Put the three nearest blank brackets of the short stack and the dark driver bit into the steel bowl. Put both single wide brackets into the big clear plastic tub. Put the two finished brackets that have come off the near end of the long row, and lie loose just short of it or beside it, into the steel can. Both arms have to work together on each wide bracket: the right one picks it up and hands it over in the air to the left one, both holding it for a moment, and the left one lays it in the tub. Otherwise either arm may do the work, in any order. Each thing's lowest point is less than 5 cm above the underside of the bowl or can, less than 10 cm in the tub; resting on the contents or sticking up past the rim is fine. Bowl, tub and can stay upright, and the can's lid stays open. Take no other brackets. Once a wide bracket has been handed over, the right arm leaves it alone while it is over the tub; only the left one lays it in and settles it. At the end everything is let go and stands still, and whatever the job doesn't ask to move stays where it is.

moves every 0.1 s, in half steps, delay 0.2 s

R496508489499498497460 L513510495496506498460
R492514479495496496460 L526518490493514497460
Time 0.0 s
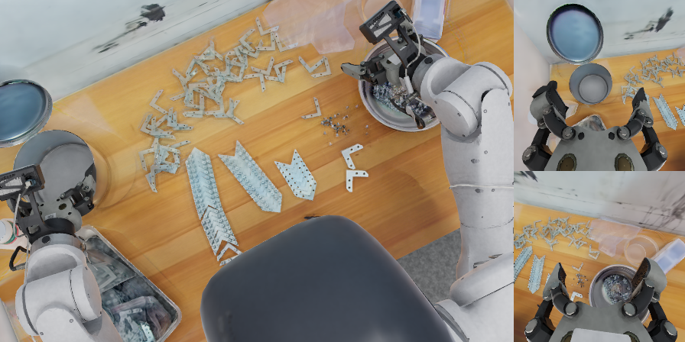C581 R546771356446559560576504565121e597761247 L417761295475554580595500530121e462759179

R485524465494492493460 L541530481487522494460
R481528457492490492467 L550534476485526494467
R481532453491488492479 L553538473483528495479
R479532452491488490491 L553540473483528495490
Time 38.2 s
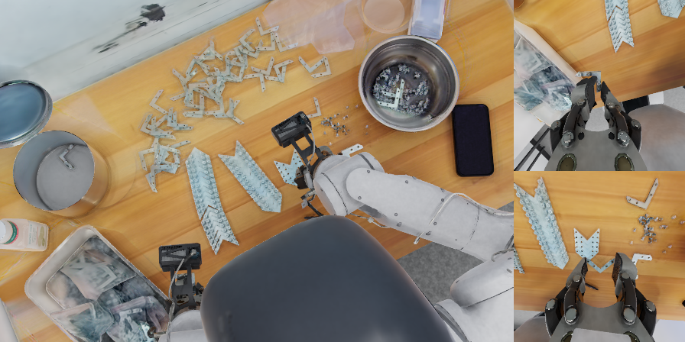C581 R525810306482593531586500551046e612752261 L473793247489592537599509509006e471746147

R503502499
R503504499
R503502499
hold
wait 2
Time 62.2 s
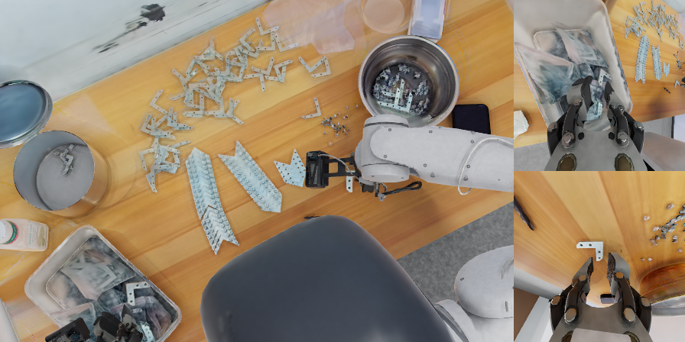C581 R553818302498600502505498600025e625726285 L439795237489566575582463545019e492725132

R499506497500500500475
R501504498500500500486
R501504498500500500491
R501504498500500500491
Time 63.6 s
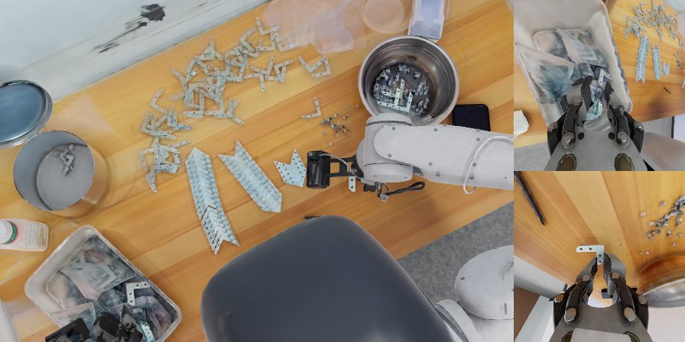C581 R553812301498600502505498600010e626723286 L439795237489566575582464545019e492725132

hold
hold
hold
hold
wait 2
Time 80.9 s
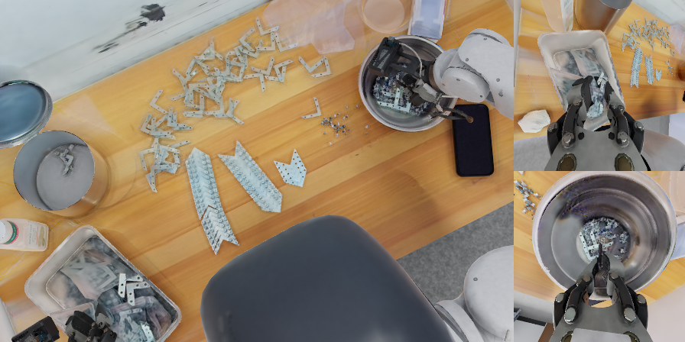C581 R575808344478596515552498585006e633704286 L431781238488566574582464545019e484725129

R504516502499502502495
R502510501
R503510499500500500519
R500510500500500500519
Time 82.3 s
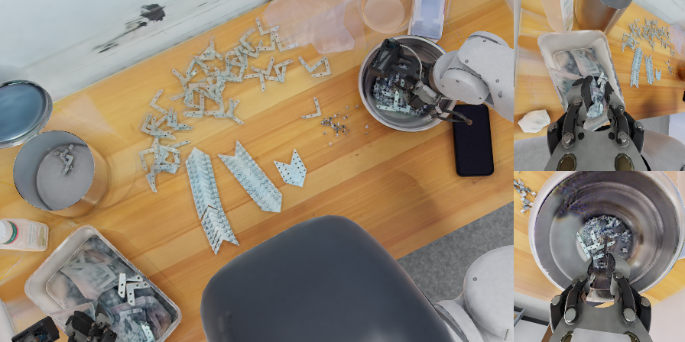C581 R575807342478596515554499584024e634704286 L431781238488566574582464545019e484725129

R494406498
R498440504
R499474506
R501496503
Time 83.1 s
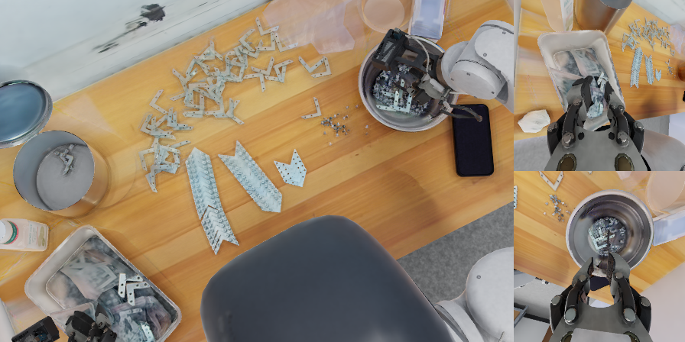C581 R573790340478596515554499584024e638698281 L431781238488566574582464545019e484725129

hold
hold
hold
hold
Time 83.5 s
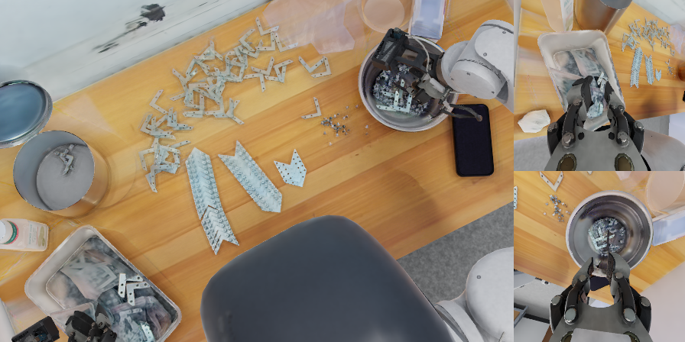C581 R573790340478596516554499584024e638698281 L431781238488566574582464545019e484725129

hold
hold
hold
hold
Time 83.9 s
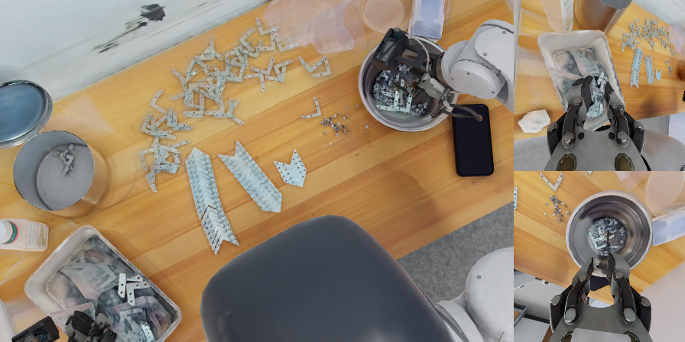C581 R573790341478596516554499584024e638698281 L431781238488566574582464545019e484725129

done
